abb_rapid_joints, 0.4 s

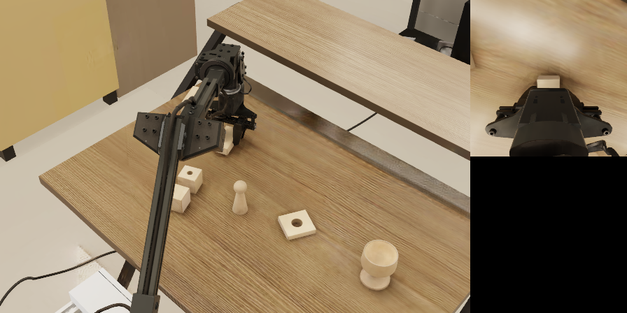R joints 32 51 -43 2 82 11, 402 246 21, -2 -1 -100, 34 -94 0, 28. Camera -196 -328 722, 54 50 -67, 68 -73 0
MoveAbsJ [31.8,51.0,-42.5,1.6,82.1,10.8], vmax, fine, tool0;
g_MoveTo 27.8;

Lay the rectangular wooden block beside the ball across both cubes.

MoveAbsJ [31.8,49.3,-42.9,1.5,82.9,10.9], vmax, fine, tool0;
g_MoveTo 17.9;
